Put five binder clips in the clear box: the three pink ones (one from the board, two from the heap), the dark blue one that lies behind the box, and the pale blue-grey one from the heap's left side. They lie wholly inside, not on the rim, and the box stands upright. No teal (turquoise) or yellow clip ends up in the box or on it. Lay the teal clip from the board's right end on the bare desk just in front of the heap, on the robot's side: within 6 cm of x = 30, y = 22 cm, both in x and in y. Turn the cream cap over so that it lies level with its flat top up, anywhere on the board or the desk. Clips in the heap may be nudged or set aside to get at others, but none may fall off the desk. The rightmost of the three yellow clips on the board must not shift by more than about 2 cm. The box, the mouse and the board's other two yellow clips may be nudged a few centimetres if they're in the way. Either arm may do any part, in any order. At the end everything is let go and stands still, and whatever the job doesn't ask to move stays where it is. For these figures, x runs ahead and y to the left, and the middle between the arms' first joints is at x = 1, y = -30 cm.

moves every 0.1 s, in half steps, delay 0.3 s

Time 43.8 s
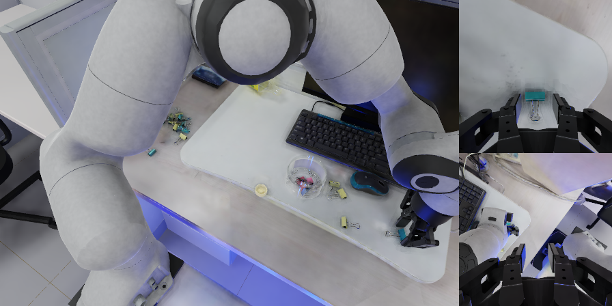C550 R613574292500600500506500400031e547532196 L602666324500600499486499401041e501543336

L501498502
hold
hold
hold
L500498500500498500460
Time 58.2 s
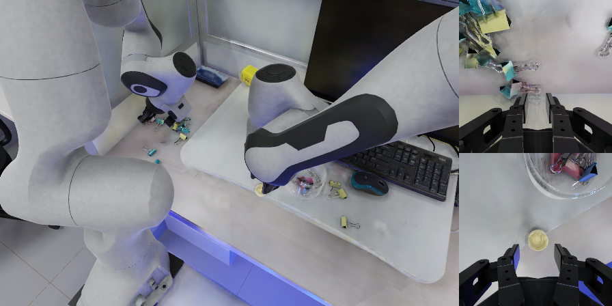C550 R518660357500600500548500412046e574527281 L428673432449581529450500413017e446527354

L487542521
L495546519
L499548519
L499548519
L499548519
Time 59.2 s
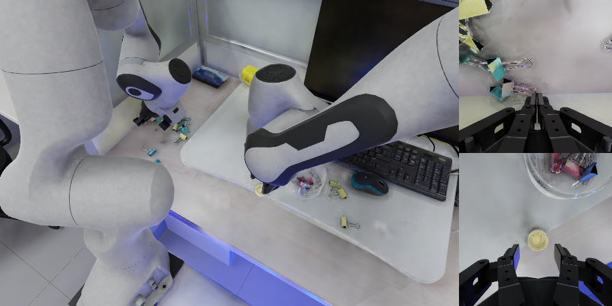C550 R518660357500600500548500412046e574527281 L423676433448580530450499414001e445529357

L492528458
L494524450
L498518448
L506510450
L513508446
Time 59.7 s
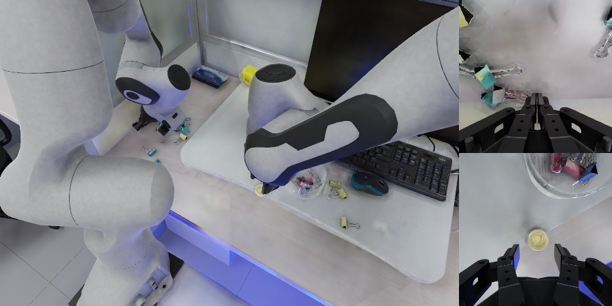C550 R518660357500600500548500412046e574527281 L422679429447579531449500414001e445529358

L523508445
L534508448
L543508454
L549508458
L551508461
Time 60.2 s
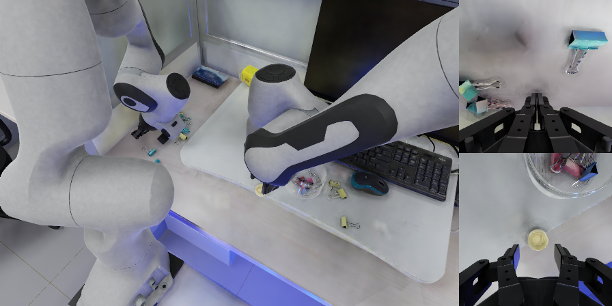C550 R518660357500600500548500412046e574527281 L423680422448580530450500414001e445528356

L551508461
L551508461
L551508461
L539508468
L525508476500494500499
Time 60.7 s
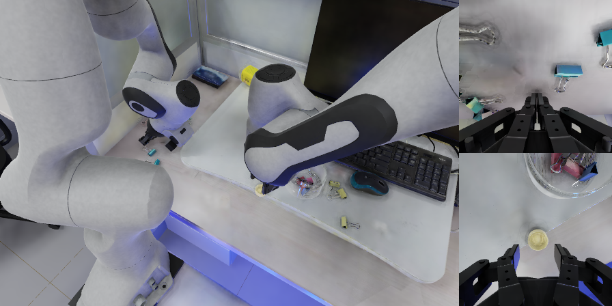C550 R518660357500600500548500412046e574527281 L431680416449580531448500414001e448526353

L514506485500494500499
L509506488500494500499
L507486489500494500499
L507466489500494500499
L507462492500494500537
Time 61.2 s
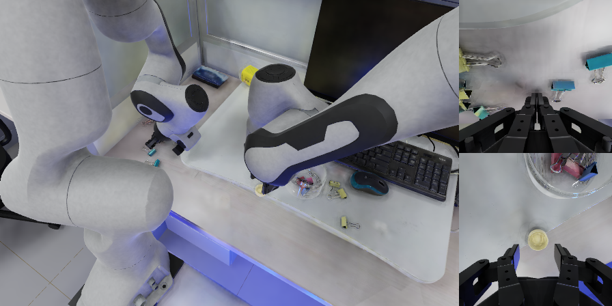C550 R518660357500600500548500412046e574527281 L436680413449580532448500415001e449525351

L503460498500496500537
L501466502500484496537
L501476502500472488526
L500484504500462484515
L500488504501460481500
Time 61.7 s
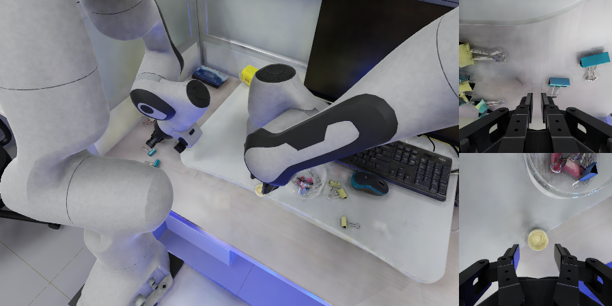C550 R518660357500600500548500412046e574527281 L437676411448580530452502412018e449523348

L499492510501458478500
L496492514500456477500
L497492518502456476500
L496492521502456476500
L496492521503456477500
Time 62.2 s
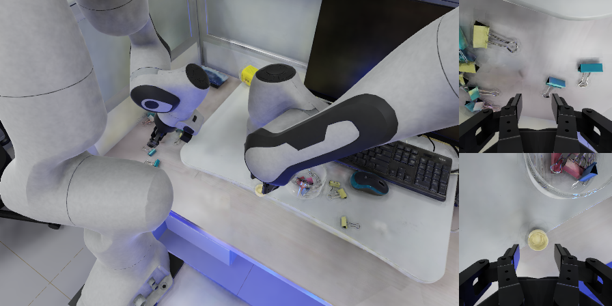C550 R518660357500600500548500412046e574527281 L438674409450585518477507403039e448522344

L496494521503456477500
L499494522505456476500
L499496522505456476500
L499496522505456476500
L500496523505456476500
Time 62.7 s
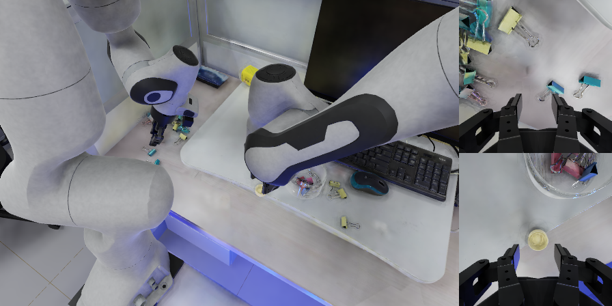C550 R518660357500600500548500412046e574527281 L438673410458591506507510401039e447521343

L500496523505458476500
L502496524505458476500
L501496522505458476500
L500496523505456476500
L500496523505456476500
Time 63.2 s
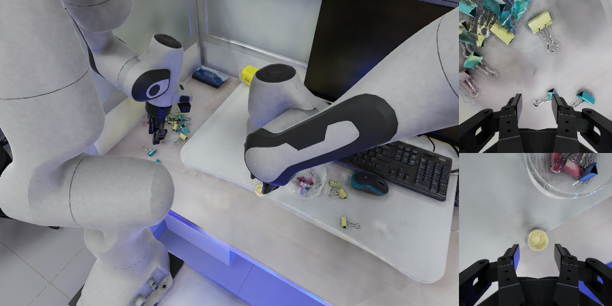C550 R518660357500600500548500412046e574527281 L438673411472596498539509408039e445521343

L501496525505456476500
L499496526505468481500
L500496528504476486500
L500500532504488491500
L503502533501496495500
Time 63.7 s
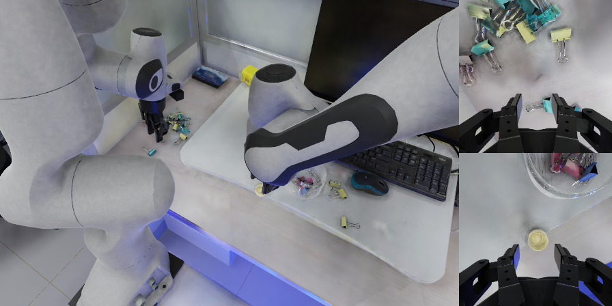C550 R518660357500600500548500412046e574527281 L439672412489599493568503427039e443521343

L503504537
L503508537
L503512537
L502516531
L502518527
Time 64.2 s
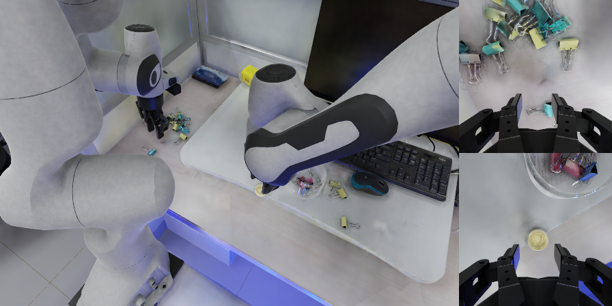C550 R518660357500600500548500412046e574527281 L439671415493600494574502432039e443521343

L500520523
L500522521
L500520521
L500520521
L499518519
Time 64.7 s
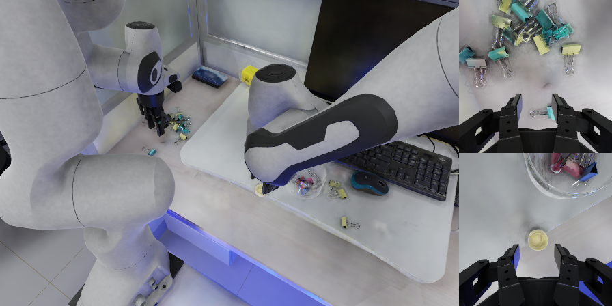C550 R518660357500600500548500412046e574527281 L439670417493600495574502432039e443521344

L498516513
L499510505
hold
L499496498
L501492497
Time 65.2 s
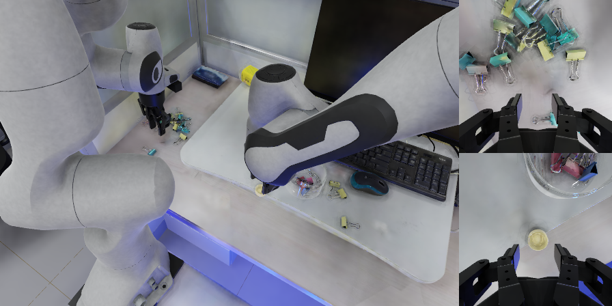C550 R518660357500600500548500412046e574527281 L440673419494600494574500432039e443523347

L501492497
L501492497
L501492497
L500492496
L500492496
L500492496
L500492496
L500494496
L499496494
L500498493
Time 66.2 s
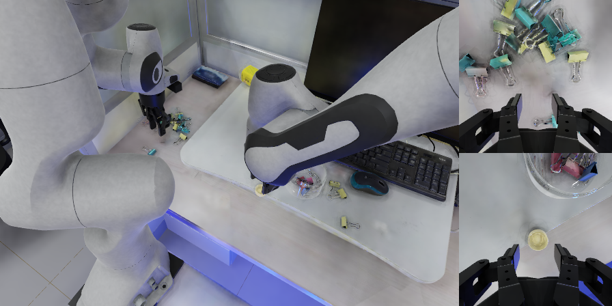C550 R518660357500600500548500412046e574527281 L439674420494600493573500432039e442524349

L500500493
L500502496
hold
hold
hold
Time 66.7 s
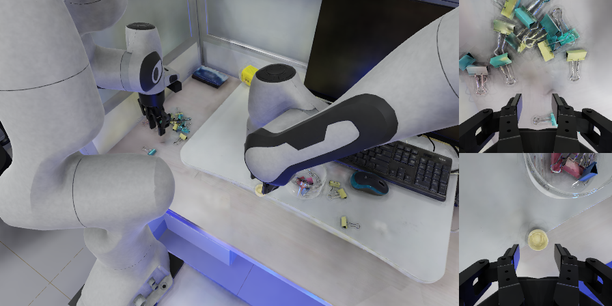C550 R518660357500600500548500412046e574527281 L439673419494600494573500432039e443523348

hold
L500492507502518508522
L500484512503536517522
L499478514504552523522
L503474517504560528511
L499474519504562528500
